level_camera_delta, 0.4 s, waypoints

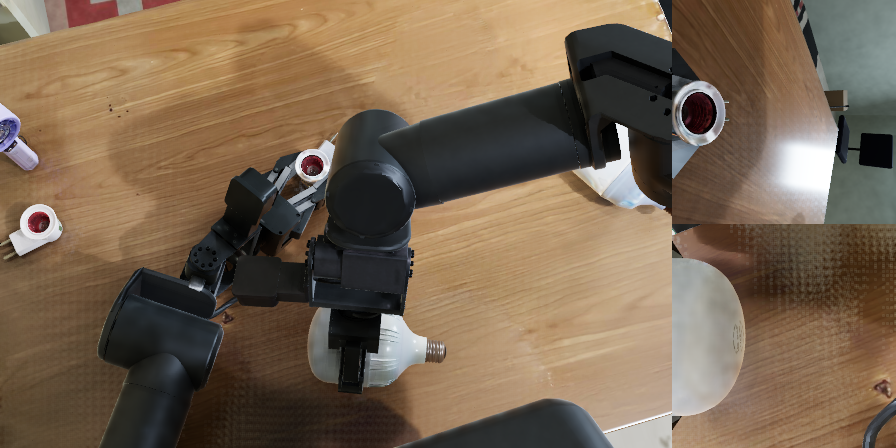R 23 983 95, 0 95 -31, 11 31 95, 96. L -31 1024 322, 59 38 71, 77 0 -64, 33. Camera 1044, 0 97 24, 100 0 0

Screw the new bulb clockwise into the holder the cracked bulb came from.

R500494501500500500459 L500500500500500500467
